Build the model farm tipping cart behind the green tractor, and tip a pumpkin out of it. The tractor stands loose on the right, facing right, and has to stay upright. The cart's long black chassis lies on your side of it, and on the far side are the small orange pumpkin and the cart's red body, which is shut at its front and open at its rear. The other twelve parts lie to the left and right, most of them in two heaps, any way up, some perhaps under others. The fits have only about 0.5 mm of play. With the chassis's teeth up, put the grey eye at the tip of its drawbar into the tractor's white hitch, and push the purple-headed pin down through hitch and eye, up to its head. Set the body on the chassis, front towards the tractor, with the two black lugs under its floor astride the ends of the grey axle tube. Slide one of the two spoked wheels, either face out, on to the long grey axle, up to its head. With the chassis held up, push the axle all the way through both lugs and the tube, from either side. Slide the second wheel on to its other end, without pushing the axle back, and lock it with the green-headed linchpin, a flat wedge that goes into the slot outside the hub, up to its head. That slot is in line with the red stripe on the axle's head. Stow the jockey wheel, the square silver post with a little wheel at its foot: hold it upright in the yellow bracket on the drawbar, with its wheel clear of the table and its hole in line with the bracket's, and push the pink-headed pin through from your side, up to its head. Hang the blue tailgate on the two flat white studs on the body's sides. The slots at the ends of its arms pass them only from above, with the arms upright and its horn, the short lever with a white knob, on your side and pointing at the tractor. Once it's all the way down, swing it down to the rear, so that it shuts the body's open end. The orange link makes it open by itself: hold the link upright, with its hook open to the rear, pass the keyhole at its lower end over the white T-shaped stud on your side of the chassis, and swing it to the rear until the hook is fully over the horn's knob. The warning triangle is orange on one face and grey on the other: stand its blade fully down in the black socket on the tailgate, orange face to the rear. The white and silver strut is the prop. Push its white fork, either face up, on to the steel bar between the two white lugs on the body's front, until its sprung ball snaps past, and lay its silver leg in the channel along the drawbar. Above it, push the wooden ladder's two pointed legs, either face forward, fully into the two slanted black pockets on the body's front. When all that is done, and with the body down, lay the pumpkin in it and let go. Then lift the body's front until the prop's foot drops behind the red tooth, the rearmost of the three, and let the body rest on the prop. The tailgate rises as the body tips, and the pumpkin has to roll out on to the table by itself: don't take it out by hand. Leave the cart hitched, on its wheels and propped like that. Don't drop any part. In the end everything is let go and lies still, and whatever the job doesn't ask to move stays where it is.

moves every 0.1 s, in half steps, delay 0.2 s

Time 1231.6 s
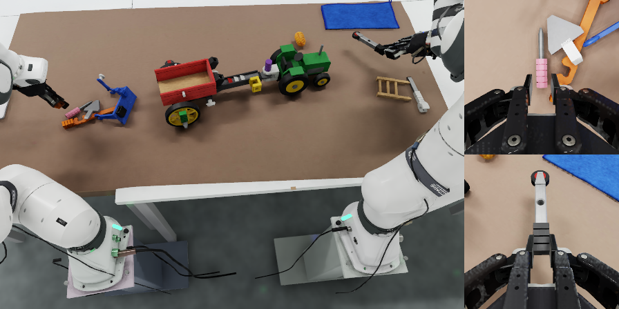C563 R634706458455572553577501564021e613589343 L366710402517597518570501429026e363597283

R480454493477506482490
R480452495479506483490
R480450497479508483490
R480448497481508483490
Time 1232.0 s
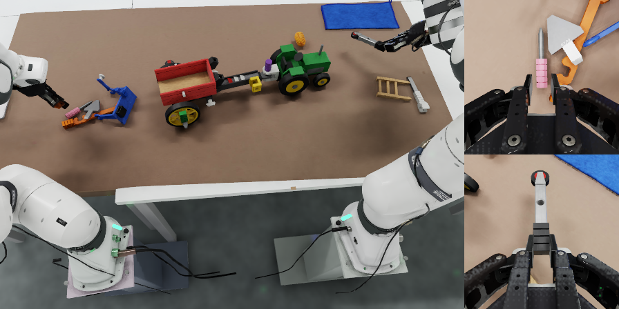C563 R631699456462582543577503563021e614587335 L366710402517597518570501429026e363597283

R480448499481508483490
R482448501481508483490
R478432501473508478490
R474418498467508476490
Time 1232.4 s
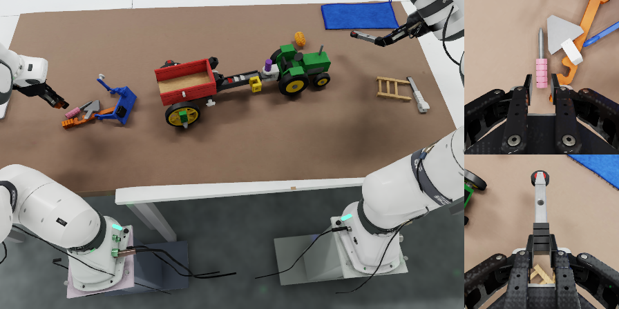C563 R628693455469588536579503562021e614586329 L366710402517597518570501429026e363597283

R474404500464510472490
R478400501464510470490
R486412503468512472490
R492426505470512472490
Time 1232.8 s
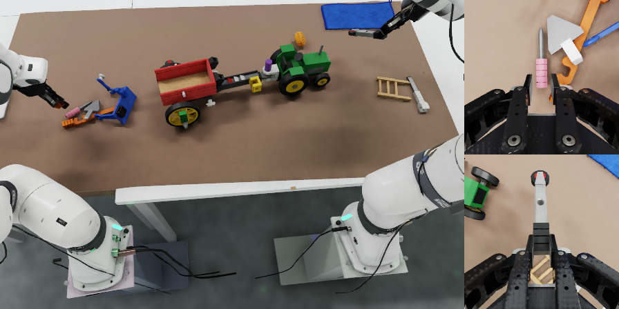C563 R621680452481596520580504560021e614586325 L366710402517597518570501429026e363597283

R499446510475510476490
R503460514479510477490
R507474520483510479490
R509482523485508481490
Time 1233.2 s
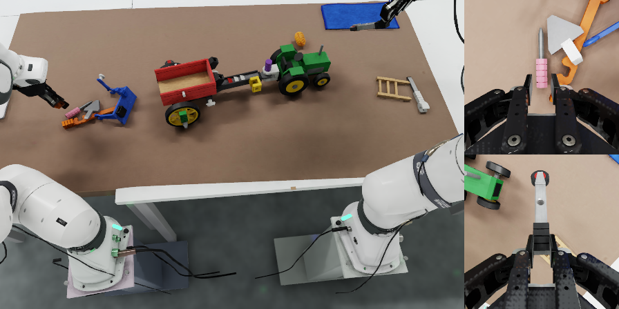C563 R617670449489599509581504558021e612585325 L366710402517597518570501429026e363597283

R508490527487508483490
R508492527489508485490
R510498529491508485490
R512502529493508488490
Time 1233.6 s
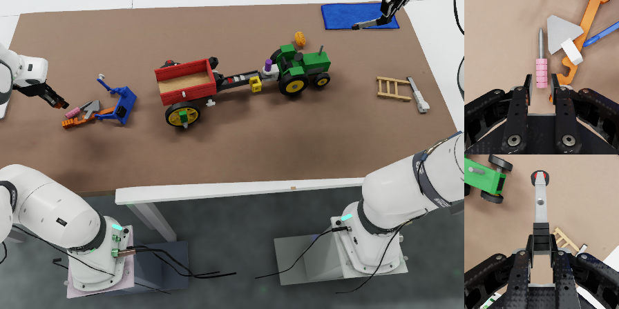C563 R617666448493600504582503557021e611586326 L366710402517597518570501429026e363597283

R512504527495506488490
R512504527495506490490
R510504525497506490490
R510504525497506490490
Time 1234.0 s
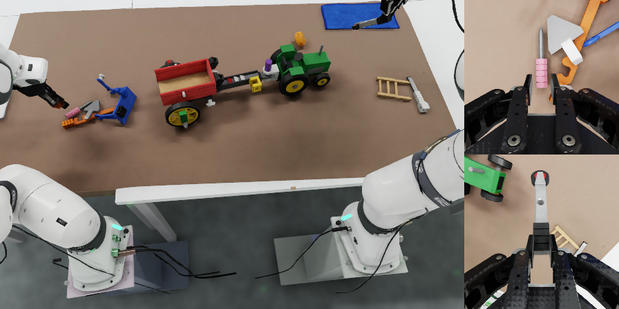C563 R617665449494600502582503557021e611586328 L366710402517597518570501429026e363597283

R508504525497506492490
R505504520496504494490
R501502512
R500500506
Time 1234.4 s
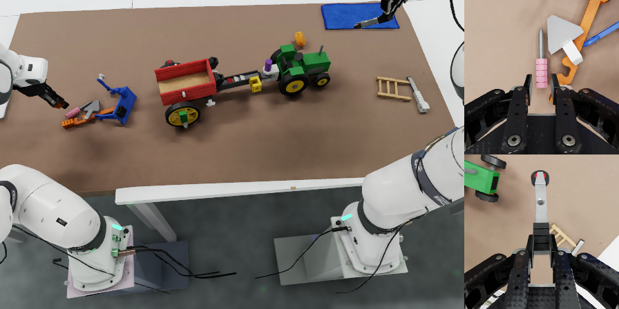C563 R618666451498600501584501555021e610586331 L366710402517597518570501429026e363597283

hold
R498496494
R501496492
R501496492
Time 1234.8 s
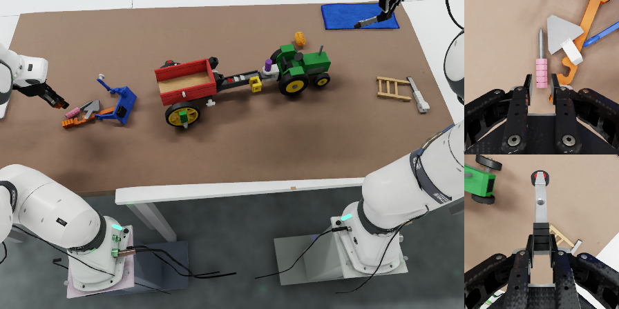C563 R618666453499600500584500554021e610587333 L366710402517597518570501429026e363597283

R501496492
R501496492
R501496492
R501498492
R501500492
R498502494
R498504494
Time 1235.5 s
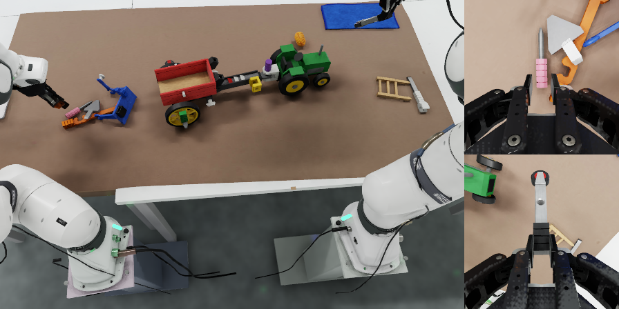C563 R618665452499600500584501554021e610587333 L366710402517597518570501429026e363597283

R498506496
R498504498
hold
hold
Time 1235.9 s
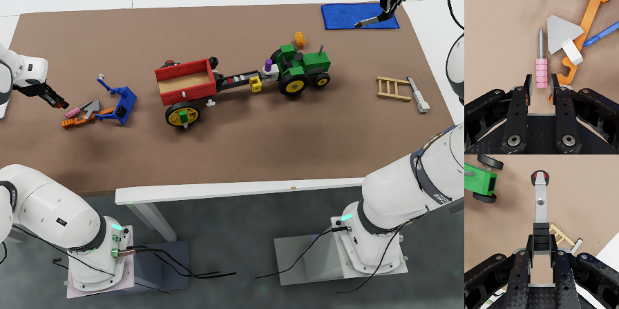C563 R618666452499600500584501554021e610586332 L366710402517597518570501429026e363597283

hold
hold
hold
hold
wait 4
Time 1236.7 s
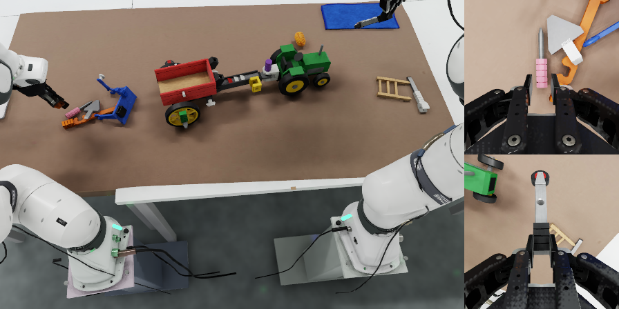C563 R618666452499600500584501554021e610586332 L366710402517597518570501429026e363597283

hold
R490492497
R482480495500502500490
R459454487500506500490
R441430480498510498490
R418418471496514498490
R402414466496514498490
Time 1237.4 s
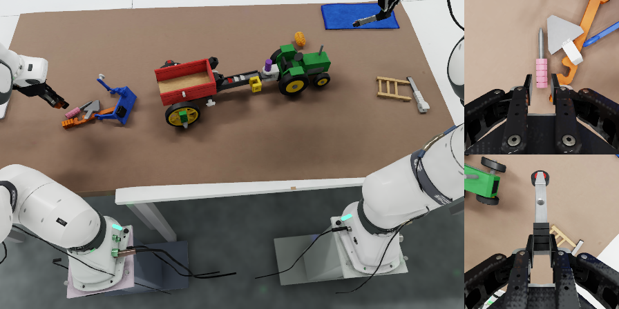C563 R615663451499600501584500554021e610586331 L366710402517597518570501429026e363597283

R398434467496512498490
R402458468496512498490
R410476470496510498490
R412490470496510498490
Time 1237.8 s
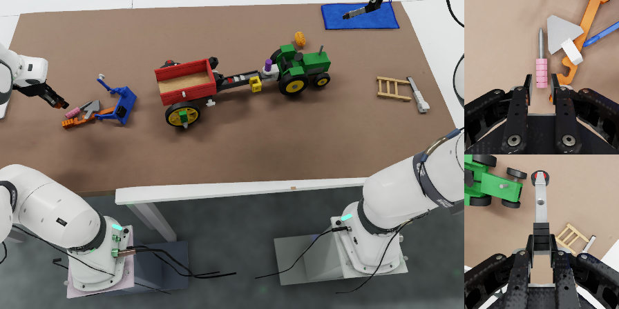C563 R599652446499600502588500548021e609585326 L366710402517597518570501429026e363597283

R412496470496508498490
R410498466496508498490
R436498470496506498490
R434498468496508500490
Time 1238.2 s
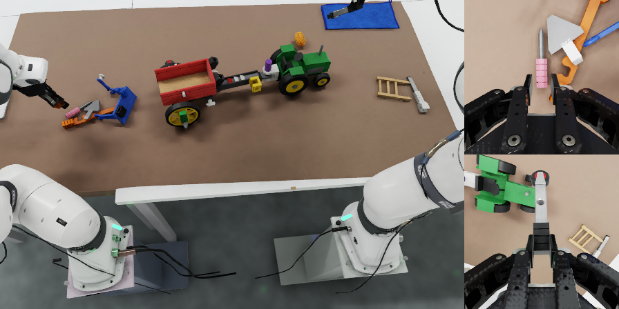C563 R585651443499600502589500545021e608585324 L366710402517597518570501429026e363597283

R432498466496508500490
R420498463496508500490
R434498468496506500490
R430500467494506500490
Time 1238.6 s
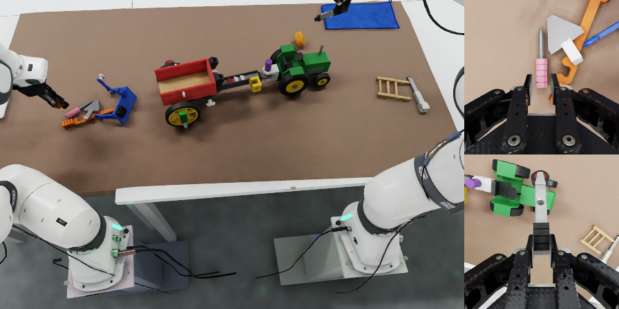C563 R576651440500600502590499543021e607585323 L366710402517597518570501429026e363597283

R426500465494508502490
R416500465494510502490
R432500470496508502490
R426500469496508502490
